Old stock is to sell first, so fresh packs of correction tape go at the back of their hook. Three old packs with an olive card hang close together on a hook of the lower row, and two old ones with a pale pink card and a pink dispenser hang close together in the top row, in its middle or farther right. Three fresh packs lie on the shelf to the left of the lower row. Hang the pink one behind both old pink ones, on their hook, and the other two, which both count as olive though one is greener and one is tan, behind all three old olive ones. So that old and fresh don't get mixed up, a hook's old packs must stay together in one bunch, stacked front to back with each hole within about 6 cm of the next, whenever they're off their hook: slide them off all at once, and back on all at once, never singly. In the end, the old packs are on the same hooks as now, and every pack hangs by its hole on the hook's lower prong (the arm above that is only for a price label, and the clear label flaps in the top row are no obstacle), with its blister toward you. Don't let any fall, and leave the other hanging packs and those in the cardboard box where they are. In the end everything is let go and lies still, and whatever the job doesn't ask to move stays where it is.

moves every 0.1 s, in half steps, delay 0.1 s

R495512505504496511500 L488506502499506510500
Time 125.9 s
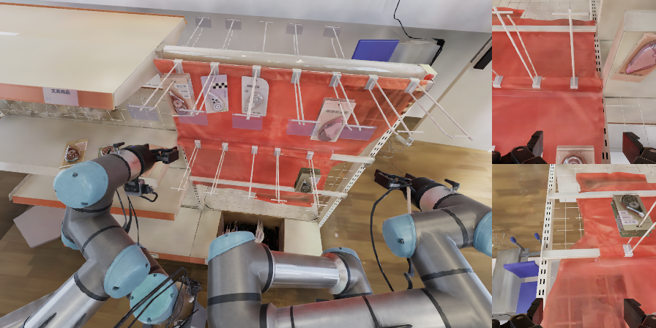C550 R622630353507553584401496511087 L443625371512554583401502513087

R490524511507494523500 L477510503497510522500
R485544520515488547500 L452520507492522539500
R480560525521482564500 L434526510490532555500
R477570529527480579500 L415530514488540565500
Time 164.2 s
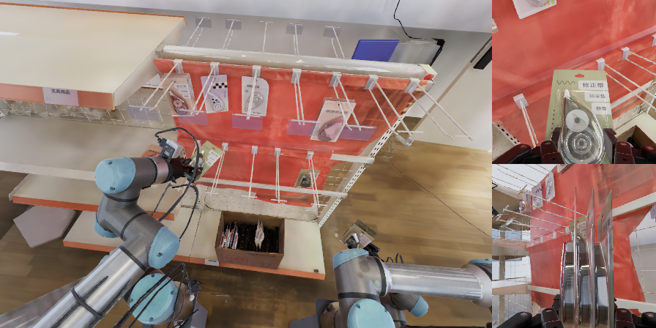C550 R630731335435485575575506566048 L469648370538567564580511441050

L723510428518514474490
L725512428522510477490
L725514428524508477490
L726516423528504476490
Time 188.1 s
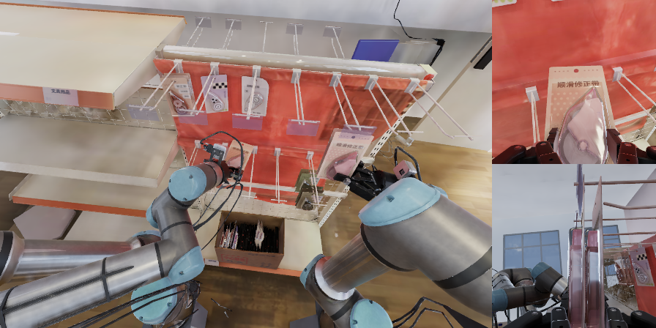C550 R571617343403480514512510599033 L501654374530564571591504458057

R589610527503508492490 L723474416560504475490
R617596554501512494490 L714456405571502472490
R649578571499522496490 L696430390579494471490
R672564578498530498490 L678408375583488470490
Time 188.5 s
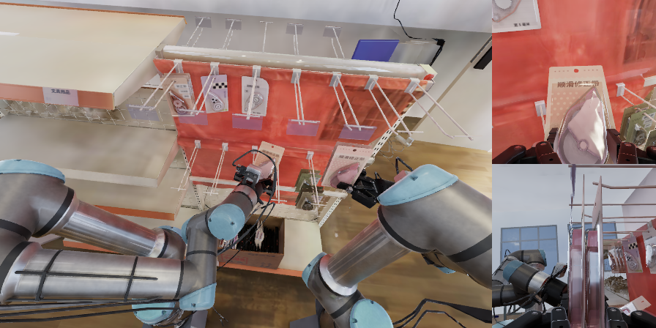C550 R580630345403483516515508599033 L529651366537542583590506457057

R687568576498536500490 L656386362583480470490
R694574571500540500490 L638372349581474472490
R685580562500540502490 L624362345575468473490
R672584554502538502490 L615362341569464474490
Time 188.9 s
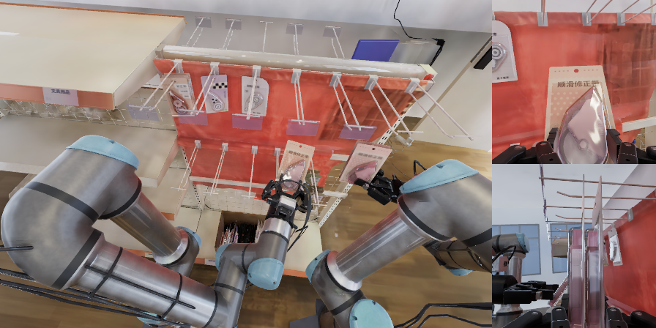C550 R601638355406483529528508596033 L549638351533506594594509466057

R639574541502532502490 L600384375554464480490
R611564531500524502490 L590406410541468482490
R572544519500516500490 L574434454528478488490
R545528511500510500490 L560456489517484492490
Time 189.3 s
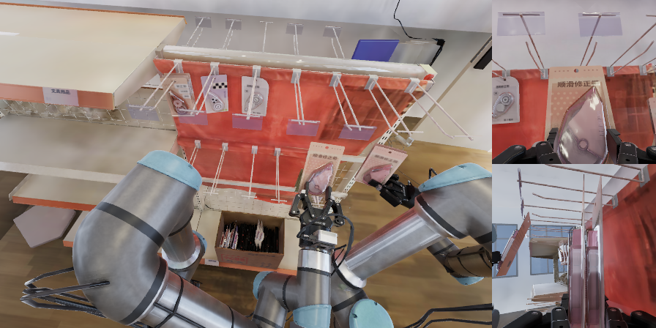C550 R618646360411482542541508591033 L562624336519480596598506482057

R523516506 L540474504511492496490
R514508504 L525486508507494497490
R508504501 L513492506
R504502501 L507496505
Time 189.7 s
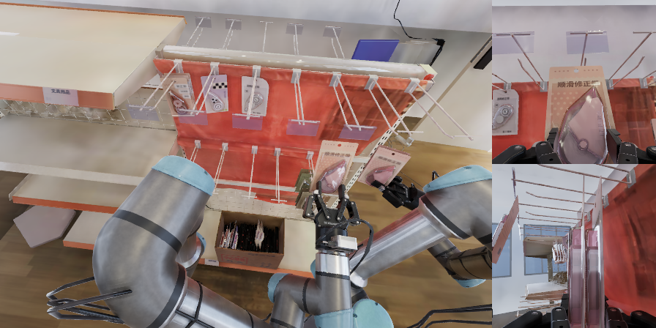C550 R622649361412482545544508589033 L568620335514474596599505487057

L504498503
hold
hold
hold
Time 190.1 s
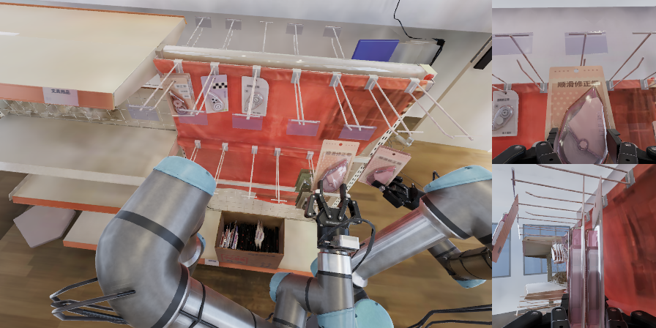C550 R623649361412482545544508589033 L568619335513474596599504488057

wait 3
L507486505
L515472510
L524458518
L531446523
L527450522
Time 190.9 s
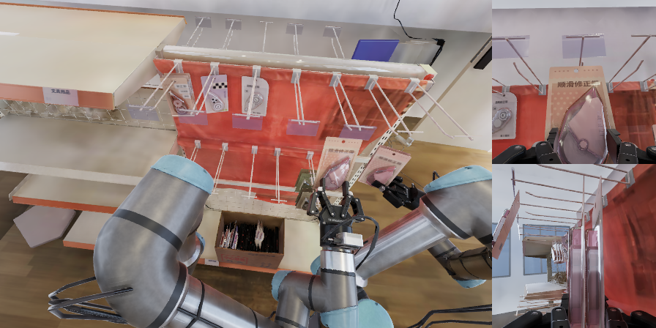C550 R623649361412482545544508589033 L570617336513473596599504488057

L523458520
L516472517
L508484513
L506494517
